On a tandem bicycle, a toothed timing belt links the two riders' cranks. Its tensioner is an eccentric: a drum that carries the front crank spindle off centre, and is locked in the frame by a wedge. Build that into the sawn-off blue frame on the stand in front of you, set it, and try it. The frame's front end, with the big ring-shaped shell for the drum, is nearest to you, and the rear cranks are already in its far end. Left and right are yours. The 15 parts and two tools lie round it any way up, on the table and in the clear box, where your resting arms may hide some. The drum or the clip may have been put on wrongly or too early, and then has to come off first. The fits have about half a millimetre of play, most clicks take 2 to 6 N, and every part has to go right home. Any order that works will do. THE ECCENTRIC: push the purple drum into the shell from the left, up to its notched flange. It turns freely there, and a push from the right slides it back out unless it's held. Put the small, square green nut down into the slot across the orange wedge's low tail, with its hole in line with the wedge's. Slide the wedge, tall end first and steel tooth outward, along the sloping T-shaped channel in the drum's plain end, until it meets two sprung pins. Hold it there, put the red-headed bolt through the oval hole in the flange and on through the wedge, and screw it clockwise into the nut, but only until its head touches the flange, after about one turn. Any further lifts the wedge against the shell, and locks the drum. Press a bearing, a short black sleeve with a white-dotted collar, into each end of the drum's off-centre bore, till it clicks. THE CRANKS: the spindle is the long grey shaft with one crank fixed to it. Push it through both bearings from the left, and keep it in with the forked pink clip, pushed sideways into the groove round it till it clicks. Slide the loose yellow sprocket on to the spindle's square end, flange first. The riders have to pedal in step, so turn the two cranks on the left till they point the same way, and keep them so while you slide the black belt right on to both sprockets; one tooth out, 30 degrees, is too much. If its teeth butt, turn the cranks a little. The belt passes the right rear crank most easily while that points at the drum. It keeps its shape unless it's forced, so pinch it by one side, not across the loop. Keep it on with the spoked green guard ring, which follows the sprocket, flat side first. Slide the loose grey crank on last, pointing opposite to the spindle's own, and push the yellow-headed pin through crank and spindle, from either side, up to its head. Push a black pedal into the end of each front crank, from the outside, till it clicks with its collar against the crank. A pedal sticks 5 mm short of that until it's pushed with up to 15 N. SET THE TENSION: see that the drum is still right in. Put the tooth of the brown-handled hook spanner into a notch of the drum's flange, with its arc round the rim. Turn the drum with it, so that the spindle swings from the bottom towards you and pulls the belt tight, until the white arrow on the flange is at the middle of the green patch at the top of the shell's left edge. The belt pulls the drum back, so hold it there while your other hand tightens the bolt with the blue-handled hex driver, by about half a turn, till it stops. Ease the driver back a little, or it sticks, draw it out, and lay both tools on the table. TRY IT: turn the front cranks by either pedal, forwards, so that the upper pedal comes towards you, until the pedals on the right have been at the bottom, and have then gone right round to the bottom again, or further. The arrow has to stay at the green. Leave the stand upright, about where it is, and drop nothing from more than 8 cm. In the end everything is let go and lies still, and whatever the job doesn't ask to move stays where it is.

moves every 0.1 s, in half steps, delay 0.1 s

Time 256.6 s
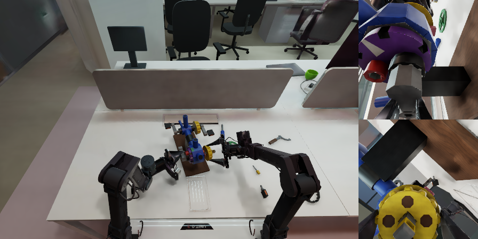C548 R533693366406532510516569429073 L505692367585504553499600495017

R493498491 L504496499
R493498493 L504494499
R493498493 L506494497
R493498491 L506496497
R493498491 L504496499
R493498493 L504494499
R493498493 L506496497
R493498491 L506496497
R493498491 L506496499
R493498493 L506494499
R493498493 L506494497
R493498491 L506496497
R495498497 L504496499
R500500500500500500490 L506496499
R500500498500500500514 L506494497
R498500498500500500511 L504496497
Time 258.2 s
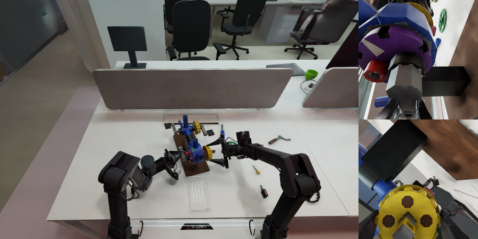C548 R533693366406532510515569429073 L505692367585504553499600495017

R500500498500500500509 L504496499
R509506507 L506494499
R511508508499506496500 L506496497
R511508508499506496500 L506496497
R525502506499506496500 L504494499
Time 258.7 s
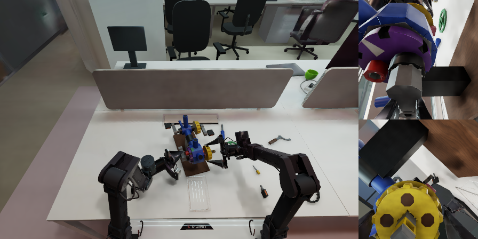C548 R532692365405530508516569430082 L505692367585504553499600495017

R535498503 L504494499
R532496499 L506496497
R524492497 L506496497
R518490495 L504494499
R518490497 L506494497
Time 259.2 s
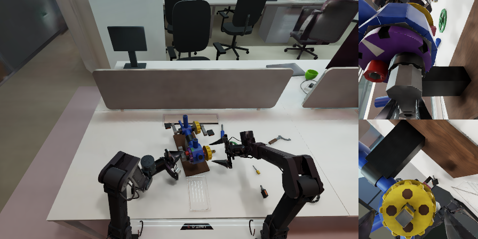C548 R538692366406532511515568429082 L505692367585504553499600495017

R518492495 L506496497
R516492496 L506496497
R516490496 L504494499
R514490498 L506496497
R508494497 L506496497
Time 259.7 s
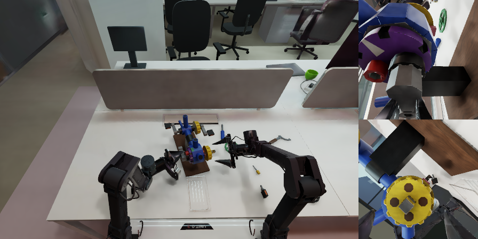C548 R541691365406532511515568429082 L505692367585504553499600495017

R504496497 L506494497
R502496498 L504494499
R502496498 L504496497
R500496498 L506496497
R500496500 L506496497
